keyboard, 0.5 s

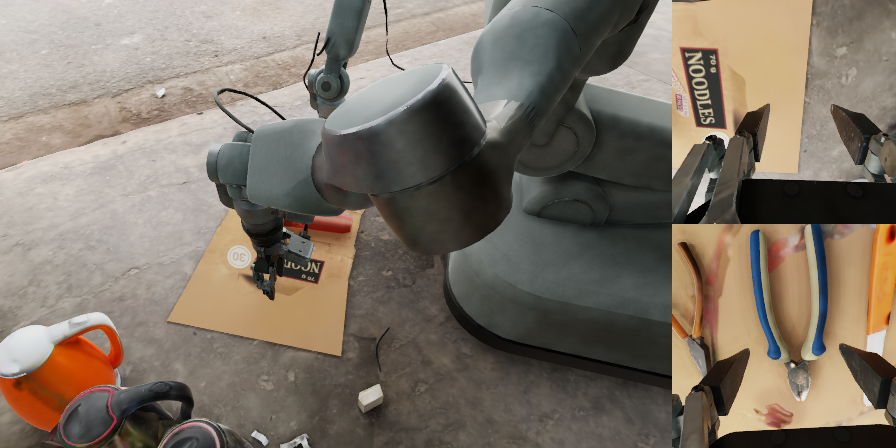R -15 824 994, -1 100 0, -26 0 -97, 82. L -121 672 464, 1 100 0, -19 0 -98, 56. Camera 869, 0 73 68, 100 1 0

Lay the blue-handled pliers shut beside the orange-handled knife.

R> d25 r79 w51 z8
